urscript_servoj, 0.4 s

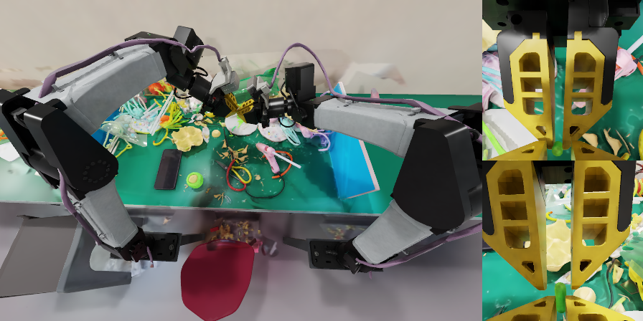R joints 24 113 77 4 -59 -27, 394 17 176, 6 96 -27, 100 -7 -2, 5. L joints -19 120 111 -62 50 65, 395 39 192, -5 -79 -61, -100 6 1, 13. Camera 57 -3 550, 42 3 -91, 4 -100 -2
servoj([0.4113, 1.9720, 1.3442, 0.0726, -1.0278, -0.4720]) # right
rq_move(242) # right
servoj([-0.3327, 2.0944, 1.9386, -1.0830, 0.8644, 1.1305]) # left
rq_move(220) # left

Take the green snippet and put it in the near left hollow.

rq_move(255) # right
servoj([-0.3327, 2.0987, 1.9347, -1.0830, 0.8709, 1.1322]) # left
rq_move(238) # left
